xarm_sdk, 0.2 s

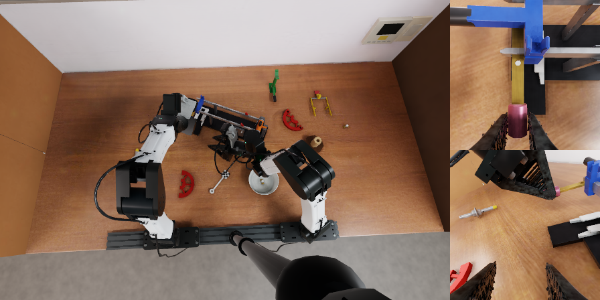R 345 85 88, 36 90 -26, 85 -43 -31, 40. L 437 179 92, 46 -20 -86, -40 -92 0, 15. Camera 29 56 949, 31 -2 -95, -5 -100 0
right.set_servo_cartesian([345.2, 84.5, 88.0, -130.0, -66.5, 15.8])
right.set_gripper_position(391)
left.set_servo_cartesian([436.9, 178.8, 92.2, 179.9, -30.5, -23.3])
left.set_gripper_position(143)

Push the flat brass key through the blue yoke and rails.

right.set_servo_cartesian([345.1, 84.5, 87.9, -130.0, -66.4, 15.8])
left.set_servo_cartesian([444.4, 176.0, 92.3, 180.1, -30.2, -23.2])
left.set_gripper_position(0)
